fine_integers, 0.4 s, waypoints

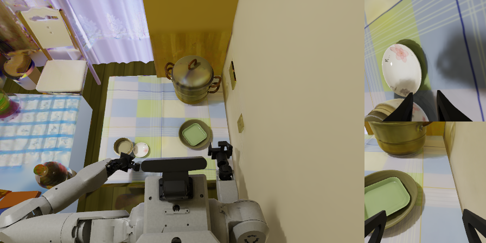R 435 -240 160, 92 0 -38, 0 -100 0, 89. L 396 275 69, 41 -39 -83, -81 26 -52, 27. Camera -21 -21 1377, 45 -1 -89, -5 -100 -1
43513,-23978,15963,26128,-73,17429,8903,39610,27525,6919,-16145,23965,-8753,2705

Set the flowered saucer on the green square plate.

43513,-23978,15963,26128,-73,17429,8894,41961,25554,3139,-15969,23704,-8879,2776
